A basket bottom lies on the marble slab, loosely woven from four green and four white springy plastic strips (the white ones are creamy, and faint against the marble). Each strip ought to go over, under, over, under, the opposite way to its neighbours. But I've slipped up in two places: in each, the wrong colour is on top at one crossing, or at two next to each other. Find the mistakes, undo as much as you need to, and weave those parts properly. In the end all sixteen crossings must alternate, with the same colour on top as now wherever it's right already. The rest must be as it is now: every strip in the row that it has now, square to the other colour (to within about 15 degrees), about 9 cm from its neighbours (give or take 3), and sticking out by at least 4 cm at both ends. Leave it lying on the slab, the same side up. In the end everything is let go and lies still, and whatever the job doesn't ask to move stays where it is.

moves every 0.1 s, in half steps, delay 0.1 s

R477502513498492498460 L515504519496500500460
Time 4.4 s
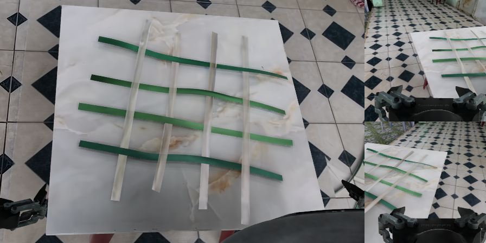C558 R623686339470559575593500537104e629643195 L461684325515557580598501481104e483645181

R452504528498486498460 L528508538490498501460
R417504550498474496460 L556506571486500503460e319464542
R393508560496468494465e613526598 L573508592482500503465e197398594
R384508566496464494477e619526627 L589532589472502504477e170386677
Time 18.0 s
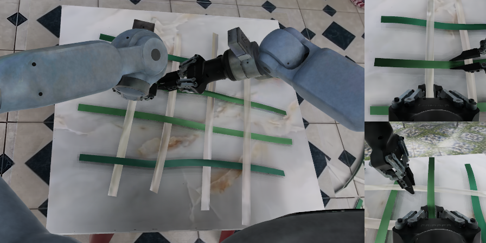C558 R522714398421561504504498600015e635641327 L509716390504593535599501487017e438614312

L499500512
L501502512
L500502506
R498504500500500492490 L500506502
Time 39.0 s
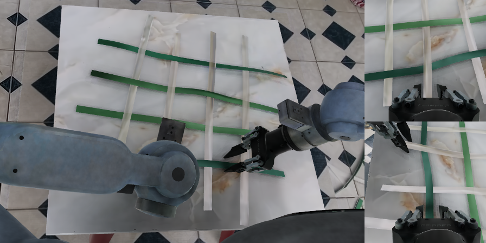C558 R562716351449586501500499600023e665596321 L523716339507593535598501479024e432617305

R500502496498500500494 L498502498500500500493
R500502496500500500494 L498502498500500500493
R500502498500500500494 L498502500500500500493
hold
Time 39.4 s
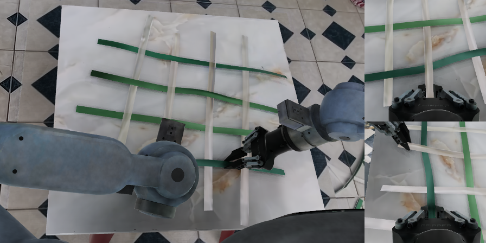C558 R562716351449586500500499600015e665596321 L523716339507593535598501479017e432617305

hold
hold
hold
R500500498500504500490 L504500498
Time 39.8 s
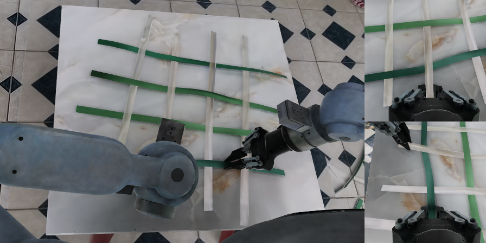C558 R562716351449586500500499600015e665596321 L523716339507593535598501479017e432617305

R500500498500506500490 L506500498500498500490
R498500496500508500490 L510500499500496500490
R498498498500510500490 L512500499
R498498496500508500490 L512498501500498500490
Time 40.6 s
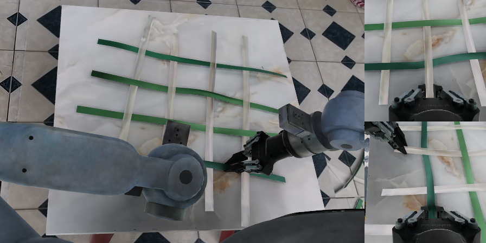C558 R562717350449586504508500600015e667597319 L525716339505593535599501483017e435619307

L502498502
L504498502
hold
hold
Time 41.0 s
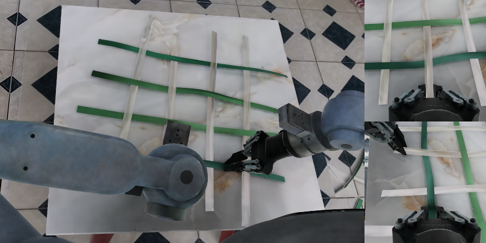C558 R562717350449586504509500600015e667597319 L526716339505593535599501483017e435618307

hold
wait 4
R500500500500500498527 L500500500500500500525
R500500500500500498527 L500500500500500500525
R500498500500500500521 L500500500500500500520
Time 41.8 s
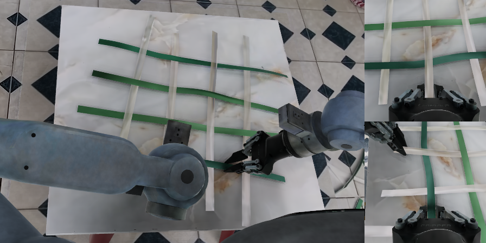C558 R562717350450586504509500600027e667597319 L526716339505593535599501483027e435618308

R500498502500500500506 L500500500500500500506
hold
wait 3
R500480500 L500480500
R500462500 L500460500
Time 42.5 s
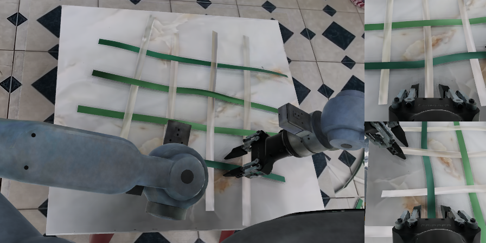C558 R562716350449586504509500600040e667597319 L526716339505593535599501483040e435618308

R518426505504512504500 L486428501508506496500
R538402504506522508500 L470408500514512495500
R552420505506522508500 L458424494512512495500
R554446503504518508500 L454448494510508495500
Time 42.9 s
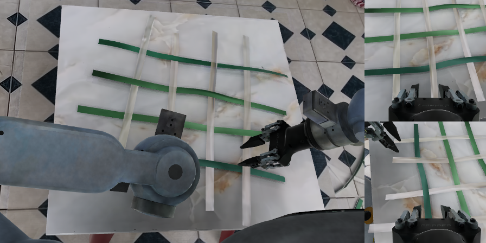C558 R568701351448585511519499598040e676592307 L521702339509591540598500478040e428610301

R560462503502516506500 L446462491508506496500
R542474502502512504500 L462474492506506498500
R544482504502512504500 L460480494506506498500
R560482503502514504500 L448480493506506496500
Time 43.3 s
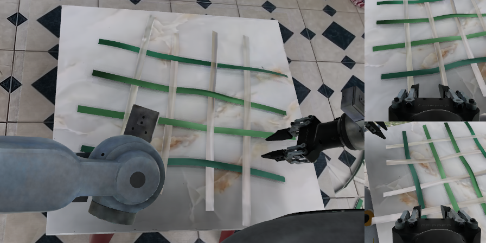C558 R578694352446582519530498595040e684591290 L512695338513588545596500473040e417603284

R572482508504516504500 L436480491508506496500
R548486505504512504500 L454486492506504498500e475488405
R550490505502512504500 L454490490504504498500
R554490503502512504500 L454490492506506496500
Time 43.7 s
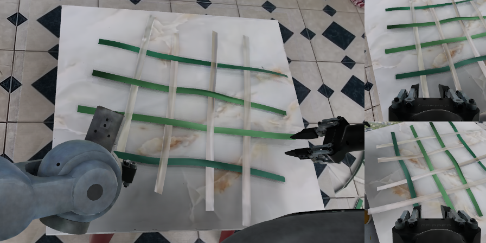C558 R590691353446580525539497592040e687593275 L502691337517586549595499469040e411598264

R558492509502514504500 L446492491506502498500
R544492508502512504500 L458494492504502498500
R536494508502510502500 L468496494502502500500
R528496503502506502500 L472498497502502500500
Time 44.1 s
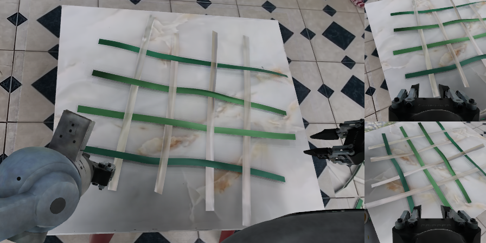C558 R600689354446579530547498588040e689594264 L493690336520583552594499466040e410595246

R524496503502504502500 L478498497504502498500
R522498503502506500500 L478500497
R518498505e501492490 L484500495
R514498503e500490494 L486500497500502500500
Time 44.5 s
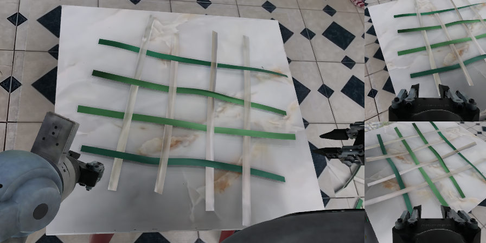C558 R605688355447578533550497587040e689594259 L489689336521582553593499464040e410593239

R512502499500502502500 L488500499
R512502499 L484500499
R516502499500504500500 L486498497502500500500
R510502501 L490498499
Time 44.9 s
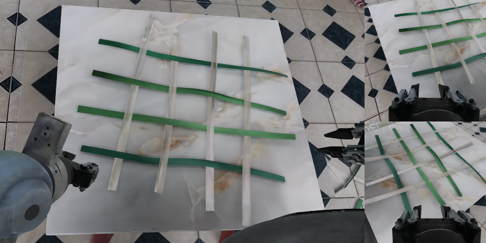C558 R607688355446577534551497586040e689594258 L487689335522582553593499463040e411593236

R506502500 L496500498
hold
hold
hold
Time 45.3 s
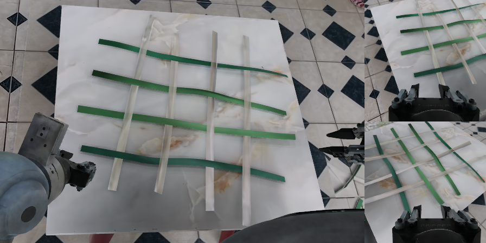C558 R608688355447577535552497585040e688594257 L487689336522581554593499463040e411592235

hold
hold
hold
hold
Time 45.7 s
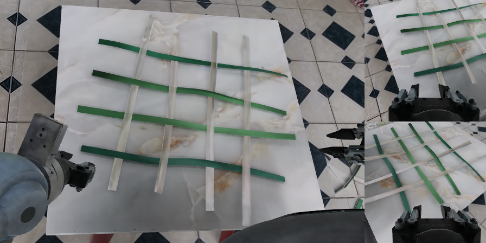C558 R608688355447577535552497586040e688594257 L486689335522582554593499464040e411592234

hold
hold
hold
hold
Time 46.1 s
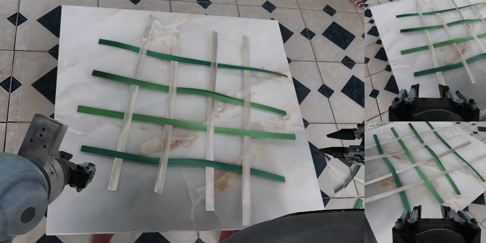C558 R608688355447577535552497585040e688594257 L486689335522582554593499464040e411592234

hold
hold
hold
hold
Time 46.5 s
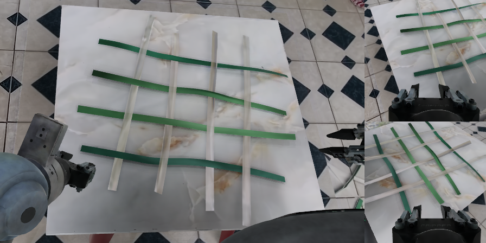C558 R608688355447577535552497585040e688594257 L486689335522582554593499464040e411592234

done
